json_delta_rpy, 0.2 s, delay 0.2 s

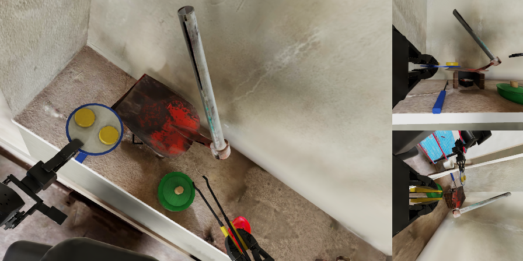R 229 -383 217, 68 65 -34, 69 -73 0, 32. L 373 103 137, 90 -43 -1, 0 1 -100, 5. Camera 144 53 1004, 40 -29 -87, 19 -90 39

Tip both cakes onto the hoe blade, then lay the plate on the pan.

{"right": {"grip": 0.30}, "left": {"position": {"x": 0.6, "y": -27.3, "z": 1.5}, "rotation": {"roll": -0.2, "pitch": 0.5, "yaw": -2.6}, "grip": 0.00}}
